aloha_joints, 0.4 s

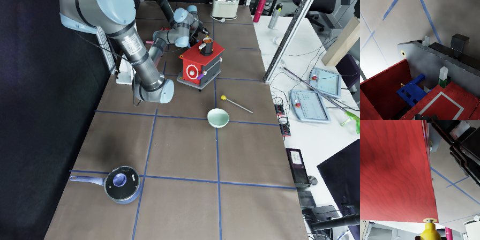R joints 25 -41 93 -57 79 210, 505 127 283, 57 53 -62, -69 73 -1, 28. L joints -34 -116 -84 -173 -115 110, 430 74 162, 13 -82 -56, 44 55 -71, 16. Camera 404 -1125 1024, -3 57 -82, 100 7 1
[-0.586, -2.017, -1.474, -3.019, -1.999, 1.917, 0.19, 0.431, -0.710, 1.625, -0.994, 1.376, 3.672, 0.32]

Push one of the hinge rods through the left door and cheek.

[-0.586, -2.017, -1.474, -3.019, -1.999, 1.917, 0.00, 0.428, -0.712, 1.618, -0.988, 1.376, 3.672, 0.00]
